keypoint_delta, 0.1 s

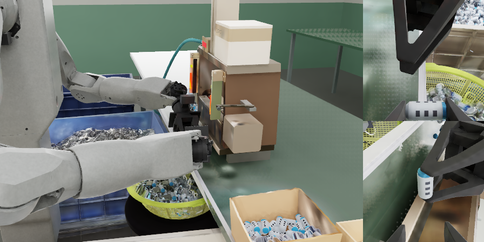R 50 443 989, 7 33 94, -5 -94 34, 32. L 25 453 1036, 18 42 -89, -98 -3 -21, 32. Camera 527, 0 35 93, 100 0 0

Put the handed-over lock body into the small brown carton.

R500501497501506498500498502 L526496487521498503458496488
